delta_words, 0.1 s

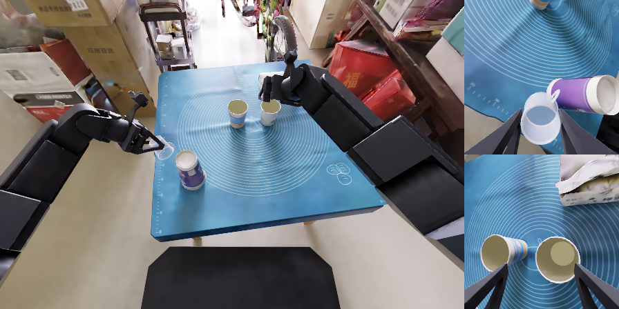R 123 465 475, -35 81 47, 94 33 14, 75. L -208 475 314, 62 77 16, 63 -38 -68, 42. Base. Camera 588, 0 86 50, 100 0 0

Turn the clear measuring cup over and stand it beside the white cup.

R left 2 up 12 near 7 tipnear 1 tipleft 9 close 6 L right 16 up 19 away 8 tipnear 4 ccw 4 tipright 6 close 2 B500500500
